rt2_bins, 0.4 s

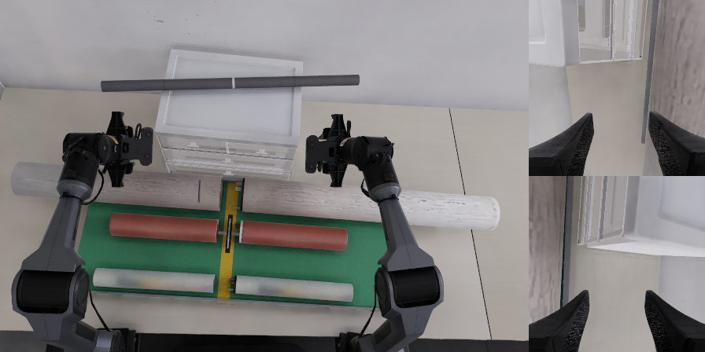R 444 -187 221, 43 25 -87, 89 3 45, 53. L 424 271 219, 43 -8 -90, -90 -1 -43, 54. Camera -15 0 1124, 39 -5 -92, 2 -100 6

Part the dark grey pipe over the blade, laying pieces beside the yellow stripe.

0 179 125 157 129 91 133 129 170 125 157 128 91 134 129
